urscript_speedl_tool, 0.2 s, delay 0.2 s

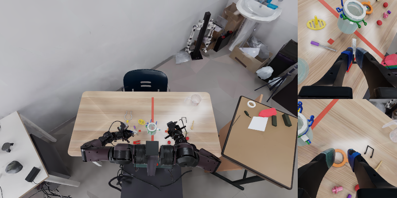R 169 1157 461, -18 60 78, 85 -31 43, 20. L -116 1194 422, 77 53 35, 57 -32 -76, 5. Camera 1337, 0 86 51, 100 0 0

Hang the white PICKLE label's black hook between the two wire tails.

speedl(in_tool([0.029, -0.042, 0.027, -0.12, 0.57, -0.48]), a=5) # right
rq_move(201) # right
speedl(in_tool([0.047, 0.019, 0.055, 0.03, -0.07, -0.70]), a=5) # left
rq_move(255) # left
